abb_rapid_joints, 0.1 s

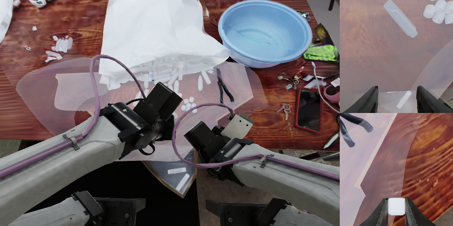R joints 43 86 27 -19 47 72, 246 -166 38, 61 -42 -67, -57 -82 0, 17. L joints -39 80 46 -34 -5 -41, 243 50 83, 35 -16 -92, 1 -98 18, 38. Camera 67 10 574, 42 4 -91, 3 -100 -3
T_ROB_R: MoveAbsJ [43.3,85.5,27.2,-18.6,46.7,72.3], vmax, fine, tool0;
T_ROB_R: g_MoveTo 16.6;
T_ROB_L: MoveAbsJ [-39.4,80.0,46.0,-33.9,-5.5,-40.9], vmax, fine, tool0;
T_ROB_L: g_MoveTo 37.6;

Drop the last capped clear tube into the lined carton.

T_ROB_R: MoveAbsJ [48.5,79.2,31.7,-29.2,46.9,69.7], vmax, fine, tool0;
T_ROB_R: g_MoveTo 1.0;
T_ROB_L: MoveAbsJ [-34.8,86.3,53.5,-39.2,0.5,-41.8], vmax, fine, tool0;
T_ROB_L: g_MoveTo 38.5;
